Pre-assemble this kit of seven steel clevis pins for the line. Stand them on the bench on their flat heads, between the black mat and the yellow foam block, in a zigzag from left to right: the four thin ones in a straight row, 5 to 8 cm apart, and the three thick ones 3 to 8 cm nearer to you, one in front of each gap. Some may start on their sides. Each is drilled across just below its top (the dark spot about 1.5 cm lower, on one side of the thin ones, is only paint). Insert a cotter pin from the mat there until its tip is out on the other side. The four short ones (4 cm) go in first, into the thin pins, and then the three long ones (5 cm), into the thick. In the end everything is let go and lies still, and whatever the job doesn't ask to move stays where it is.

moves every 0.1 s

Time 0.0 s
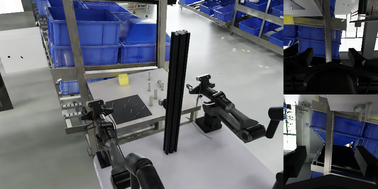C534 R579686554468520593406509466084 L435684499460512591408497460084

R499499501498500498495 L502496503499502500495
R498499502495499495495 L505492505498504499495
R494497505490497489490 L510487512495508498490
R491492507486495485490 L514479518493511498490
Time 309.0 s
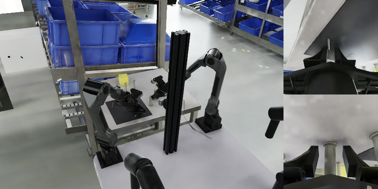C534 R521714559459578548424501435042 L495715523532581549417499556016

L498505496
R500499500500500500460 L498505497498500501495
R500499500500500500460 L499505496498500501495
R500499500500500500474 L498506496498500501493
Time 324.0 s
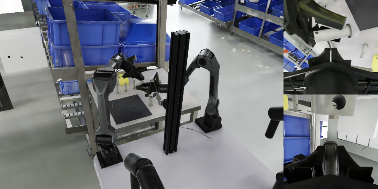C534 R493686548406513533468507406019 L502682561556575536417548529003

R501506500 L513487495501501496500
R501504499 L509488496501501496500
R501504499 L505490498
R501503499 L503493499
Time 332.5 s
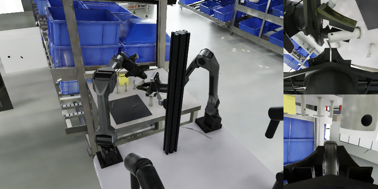C534 R494688552408515536465507407019 L506678560560572536420552530003

R500499501
R501499502500501500490
R501499502
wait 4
L502499500
L503497500
L503497500
L502498500
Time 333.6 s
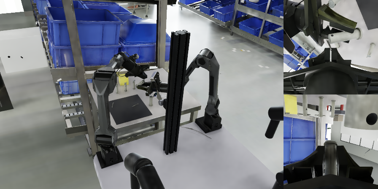C534 R495688553408514537464506407019 L506678560559572536420552530003

L502498500
L502498500
L502498500
L502499500
L502499500
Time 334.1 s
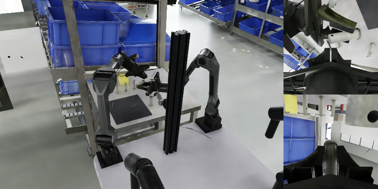C534 R495688553408514537464507407019 L506678560559572536420551530003

hold
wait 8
L502498500
L503497500
L503497500
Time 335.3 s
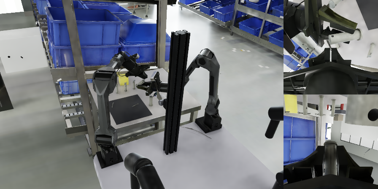C534 R495687553408514537464507407019 L506678560559572536419551530003

L502497500
L501497500
L501496500
L501496500
L501497500
L501497500
L501497500
L501497500
L501497500
L501497500
L501497500
L500498501
L500498501
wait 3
L501498499
L502497499
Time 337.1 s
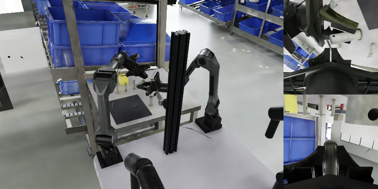C534 R495687553408514537464507407019 L507677560559572535419551530003

L502498499
L501498499
hold
hold
L500499501
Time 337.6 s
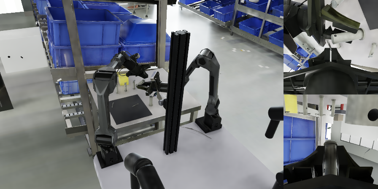C534 R495687553408514537464507407019 L507677560559572536420551530003

L501499502
L502499505501501500500
L504500508
L504503510501503500500
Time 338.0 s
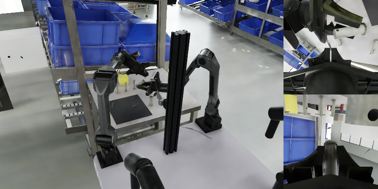C534 R495687553408514537464507407019 L508675561560571537420551531003

L504506511501503500500
L502509510
L501509510
L499508509
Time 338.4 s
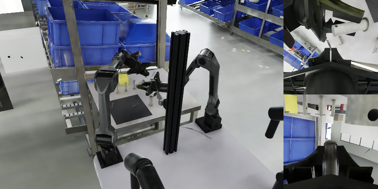C534 R495687553408514537464507407019 L509676564561571537421551533003

L497508508
L496508507
L496507505
L497506504
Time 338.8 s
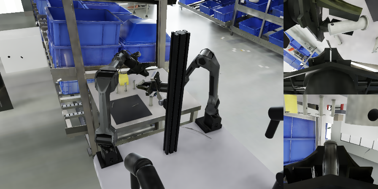C534 R495687553408514537464507407019 L509677566561571537421551533003

L498504503
L498503502
L498503502
L498504502
L498503501
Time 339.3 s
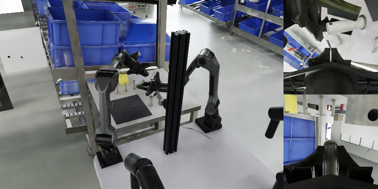C534 R495687553408514537464507407019 L508678567561571536421551533003

L499502501
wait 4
R503500507500502500490
R506500513500504500490
R505500512500504500490
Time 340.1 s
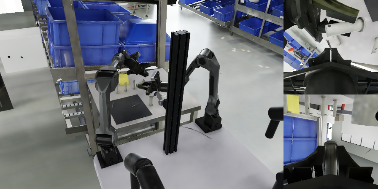C534 R495687554409514538462507408019 L508678567561571536421551533003

R504500509
R502500505
R502500504
R502500503
R501500504
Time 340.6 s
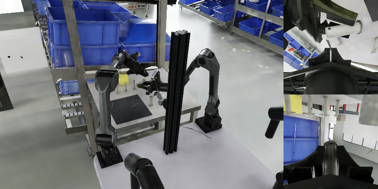C534 R496687555409514539461507408019 L508678567561571536421551533003

R501500503
R501500502
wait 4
L501501499
L502502499
L502502499
L501502499
L501502499
L501502499
L501502499
L501502499
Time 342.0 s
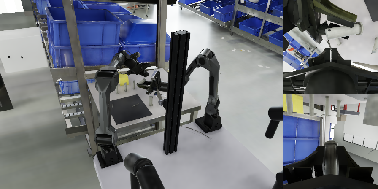C534 R496687556409514540461507408019 L508678567561571536421551533003

L501502499
hold
hold
hold
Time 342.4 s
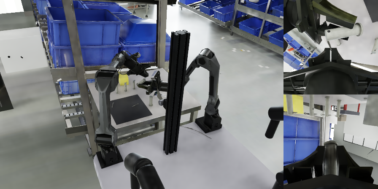C534 R496687556409514540461507408019 L508679567561571536421551533003

hold
L501499499
L502499499
L501498499
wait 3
L499499500
hold
L498500500
hold
L498500501
L497501501
L497501501
L497500501
L497500501
L497501501
L497500501
L498500500
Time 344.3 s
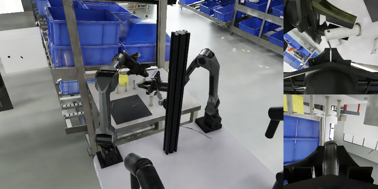C534 R496687556409514540461507408019 L508679567561571536421551533003

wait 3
R500500501
R501500502
R501500502
R501500503
R501500503
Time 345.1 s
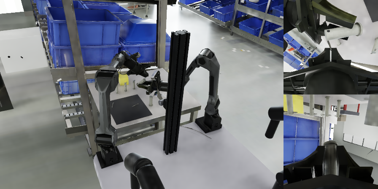C534 R496687556409514540461507408019 L508679567561571536421551533003

R501500502
R501500502
R501500503
R501500502
R501500502
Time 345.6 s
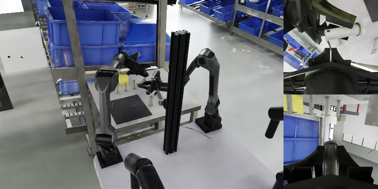C534 R496688556409514539461507408019 L508679567561571536421551533003

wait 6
L500501500
hold
hold
L501502500
hold
L500502500
L501502500
L501502500
L501502500
L501502500
L500502500
hold
hold
L501501501
L501502501
L501502501
L501501502
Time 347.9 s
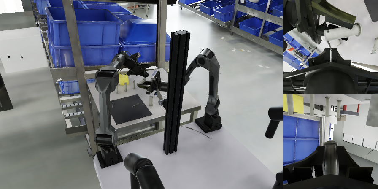C534 R497688556409514540461507408019 L508679567561570536421551533002

L501501502
hold
R498499495 L501499502
R498499496 L501499502
R498500496 L501499502
R498500496 L501499502
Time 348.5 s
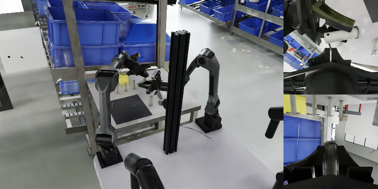C534 R497688557410514541459506409019 L508680567561571536421551533002

R498499496
R498500496
R498500496
R498500497
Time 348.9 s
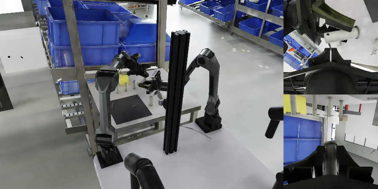C534 R497688557410514541459506409019 L509680567561571536421551533002

R499500498
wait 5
R501500501
R501499503500501500490
R501500503
R501500503
R501499503
R501500503
R501500503
R501499503
R501500502
R501500502
hold
hold
hold
hold
L499500499
L498500498
L498500496501502500500
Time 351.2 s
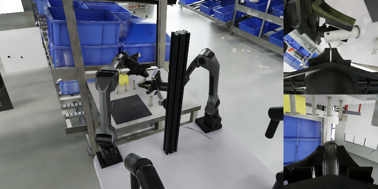C534 R497688557410514541460506409019 L509680567561571536421551533002

L497500493502503500500
L497499491504504499500
L496499489505505498500
L496500488504505498500
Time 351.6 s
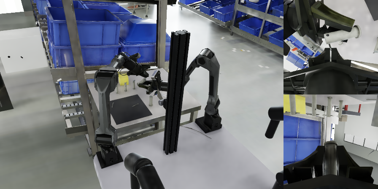C534 R497688557410514541460507409019 L509679566563568537422550538002

L495500487503505499500
L494502486501503500500
L494502485
R501500502 L494503486
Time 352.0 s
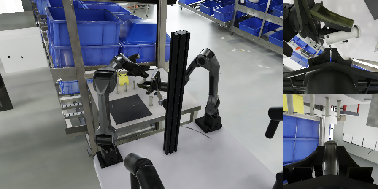C534 R496688556409514539461508408019 L508678564564566539424549542002

R502500503 L495503487498502500500
R502500504 L496504488497503500500
R502500504 L496504489497503500500
R502500504 L496504489497502500500
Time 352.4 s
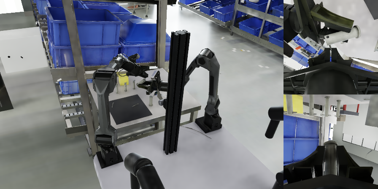C534 R496688556409514539461508408019 L508678564565565540424549543002

R502500504 L496504490497502500500
R502500503 L496504490496502501500
R502500503 L497504491497502501500
L498505495
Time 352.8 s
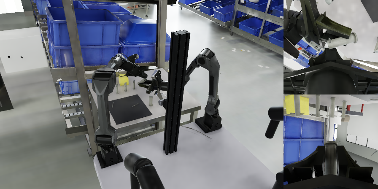C534 R498688559411515543457506410019 L507677561566566537425550543000

R496499492501497500490 L500505499499500501505
R496499493501497500490 L501505499
R497499493 L501505499
R497499494 L501504500
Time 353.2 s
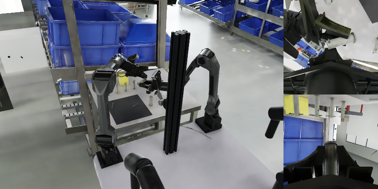C534 R498688559411515543458506410019 L506678561565566537425550543000

R498499495 L501503500
R498498496 L501502500
R498499497 L501502500
R498498498 L501502500
R499498498 L502501500
R499499499
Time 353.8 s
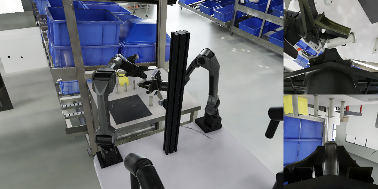C534 R497688558410515542458506409019 L506678561565566537425550543000

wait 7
L500499500
L499498500
L496493500
L492489500
R498499500 L480484495502500503500
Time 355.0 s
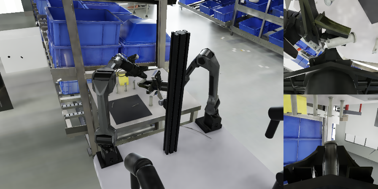C534 R497688558410514541459506409019 L506678560565567536424550542000

R496500500499500499490 L467480491504498505500
R487499501496499496490 L450478480508496509500
R479501503493498494490 L439479470510495512500
R466503505488498488490 L434486458511495516516
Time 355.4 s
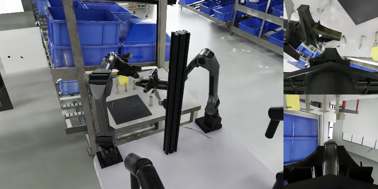C534 R491684557409514538463505407019 L492673552557571541419540543003

R457505504485497484490 L433491454512494518516
R450515506482500478490 L436498450511494519509
R449524507481502473490 L439504449510494520500
R452535509481508470490 L447509452508494519500
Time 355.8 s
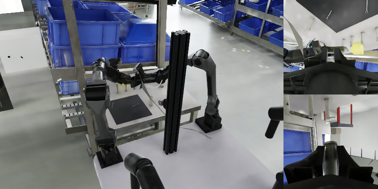C534 R471685559412536531465496406019 L473673534540575552411519542015

R457539511482512468490 L454513456507494518500
R467538511484517469490 L464512467505495515500
R477534511486521470490 L471511478504496512500
R491526511491523474490 L480506491502496507500
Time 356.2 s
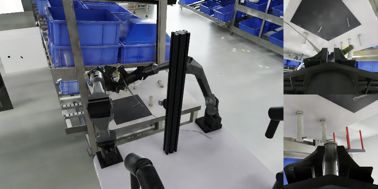C534 R455696561431564534451493413019 L464677521528577557409504541015

R502519511494522477490 L486503500501497504500
R511513510496518483490 L489501504501497503500
R516509509498515487490 L490501505501497502500
R518507508499510490490 L490501506501497502500
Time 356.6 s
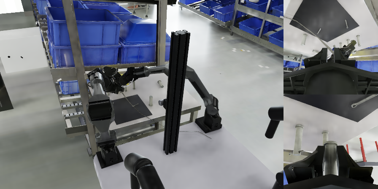C534 R452703562445574540438496422019 L464677520527578557408502540015

R518505508501507492490 L490501507501497502500
R518504508501505493490 L491501506
R518504508501505494490 L494500506
R517505507501504494490 L496500505
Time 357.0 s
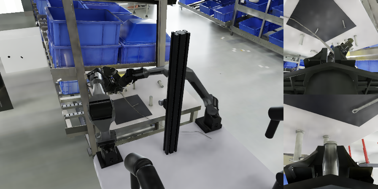C534 R452705562446574540437496423019 L462677521525578558408501538015

R517507507502504494490 L498500503
R518508508502504493490 L499499502
R518508507502504493490
R518506507501504493490
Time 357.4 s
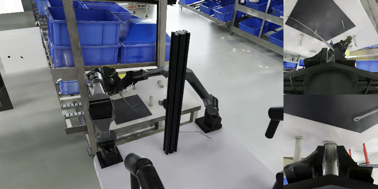C534 R452709562447575540437496423019 L461678521524578558408500538015

R518505507501504494490
R518503507502504494490
R518501507502504494490
R518499508502504493490
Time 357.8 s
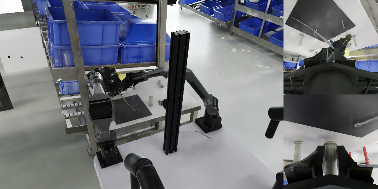C534 R452711562446574540437496423019 L461677521524578558408500538015

R518497507502504493490
R518496507502504493490
R518496507502504494490
R518496508502504494490
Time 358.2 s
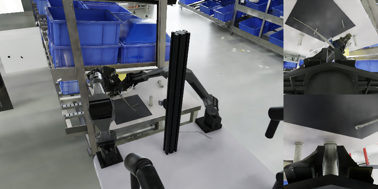C534 R453712562447575540437497423019 L461677521524577558408500538015

R517496507501504494490
R513495506501504495490
R510496505501503496490
R507499504500502497490
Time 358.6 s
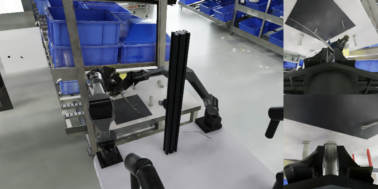C534 R456711563451576542435500424019 L461677521524577558408500538015

R503500503
R501500502
hold
hold
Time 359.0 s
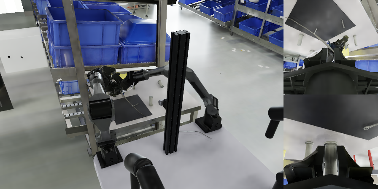C534 R457711563453577542434501425019 L461677521524577558408500538015

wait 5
R500503500
R500504500
R500506500
R500508500
R500510500
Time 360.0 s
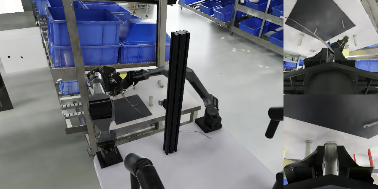C534 R456710563452577542434500425019 L461677521524577558408500538015

R500513500
R500515500
R500516499
R500514499
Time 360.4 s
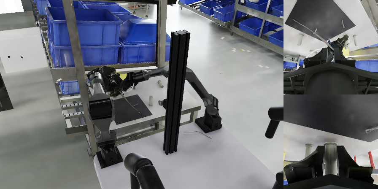C534 R456712564452577543434500425019 L461677521524577558408500538015

R500513499
R500510499
R500509499
R500508499
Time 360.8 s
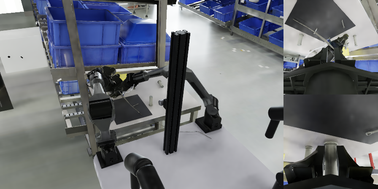C534 R456713564452577543434500425019 L461677521524577558408500538015

R500508499
R500507499
R500507499
R501506499
R501505499
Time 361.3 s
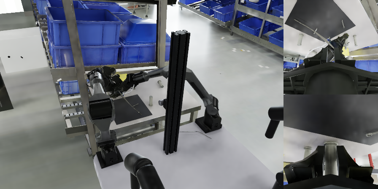C534 R456714564451576543434500425019 L461677521524577558408500538015

R500500500
R500500500500500500490
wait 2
R500500500500500500518
R500500500500500500519
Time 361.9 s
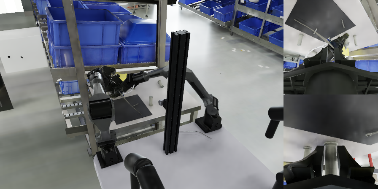C534 R456714564451576543434500425022 L461677521524577558408500538015

R500500500500500500514
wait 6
R501500500
R502499499
R505494496 L499502501
R509489494 L498503503499499500500
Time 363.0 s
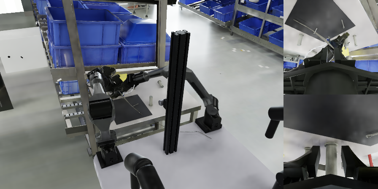C534 R457714563452576543434500425036 L461677521524578558407500538015

R518482494501498497500 L493512511497495500500
R526479496501497493500 L489520519496491500500
R540484502501493487500 L484533530495486501500
R552492509501490481500 L482543537494483502500
